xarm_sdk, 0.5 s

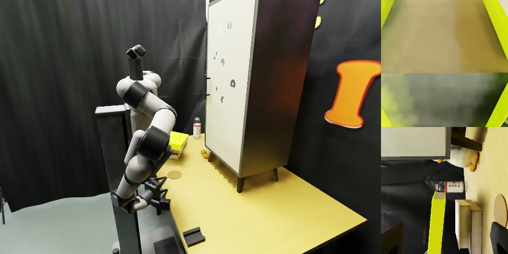R 46 -191 130, 85 53 0, 0 0 -100, 66. L 117 301 172, 55 -83 -8, 6 -6 100, 39. Camera -110 -893 672, 35 87 -34, 93 -37 0
right.set_servo_cartesian([46.2, -190.9, 130.5, -89.8, -0.1, -58.1])
right.set_gripper_position(623)
left.set_servo_cartesian([116.8, 301.0, 171.5, 94.8, 1.0, 33.6])
left.set_gripper_position(372)

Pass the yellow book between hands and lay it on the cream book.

right.set_servo_cartesian([46.3, -190.9, 130.5, -89.8, -0.1, -58.1])
right.set_gripper_position(624)
left.set_servo_cartesian([142.4, 374.0, 162.9, 96.5, 1.4, 36.9])
left.set_gripper_position(0)
